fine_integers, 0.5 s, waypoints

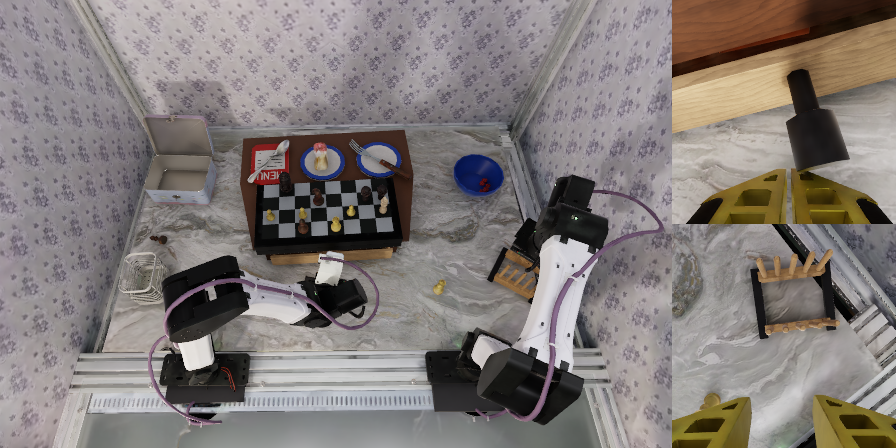R 186 -409 226, 26 -23 -94, -66 -76 0, 29. L 222 26 24, 74 -4 -67, -15 -98 -11, 0. Camera -171 -6 974, 50 1 -86, -1 -100 -1
18570,-40949,22593,27896,-10409,4920,2921,22166,2586,2448,-28257,2822,-12516,0

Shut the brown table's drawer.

18627,-40977,22616,27890,-10407,4949,2968,22928,961,3908,-28976,2187,-13386,0
